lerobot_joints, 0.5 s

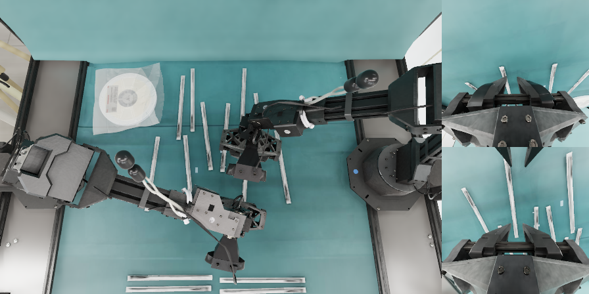R joints -11 16 21 14 53 -99, 39 -81 53, -19 6 -98, 19 98 2, 26. L joints -16 41 -20 13 71 82, -97 -49 37, 21 -2 -98, 20 98 2, 25. Camera -156 -16 796, 29 1 -96, 1 -100 -1
{"right_j1.pos": -11.5, "right_j2.pos": 15.8, "right_j3.pos": 20.7, "right_j4.pos": 14.4, "right_j5.pos": 52.9, "right_j6.pos": -99.1, "right_grip.pos": 42, "left_j1.pos": -16.0, "left_j2.pos": 41.5, "left_j3.pos": -20.5, "left_j4.pos": 12.7, "left_j5.pos": 71.1, "left_j6.pos": 81.7, "left_grip.pos": 41}

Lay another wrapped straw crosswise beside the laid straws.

{"right_j1.pos": -13.8, "right_j2.pos": 17.2, "right_j3.pos": 20.2, "right_j4.pos": 14.5, "right_j5.pos": 54.6, "right_j6.pos": -106.0, "right_grip.pos": 43, "left_j1.pos": -13.9, "left_j2.pos": 44.6, "left_j3.pos": -28.4, "left_j4.pos": 12.3, "left_j5.pos": 75.0, "left_j6.pos": 78.9, "left_grip.pos": 42}
